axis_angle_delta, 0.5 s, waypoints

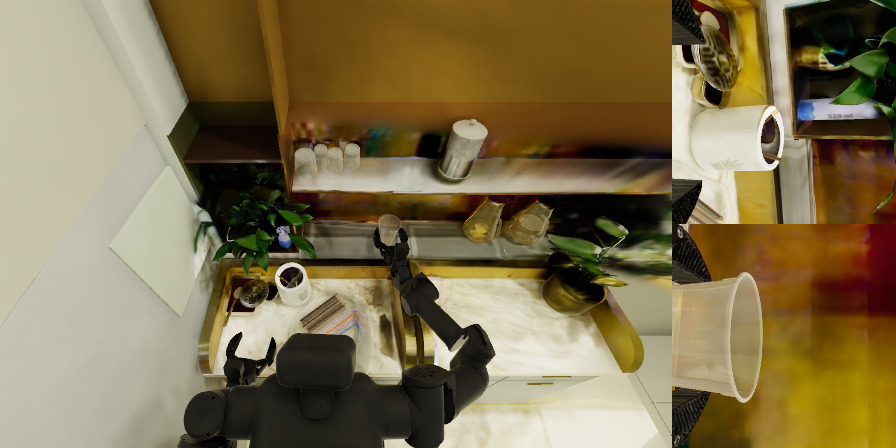R 691 -263 260, 100 9 0, 9 -100 1, 83. L 273 232 196, 96 -14 -24, -15 -99 -3, 105. Camera -99 -36 1255, 63 -1 -77, -1 -100 0

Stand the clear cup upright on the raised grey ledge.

right position: 1.1 -0.1 -0.6; rotation: 0.57 -0.41 -0.71 0.7; gripper: 6.1
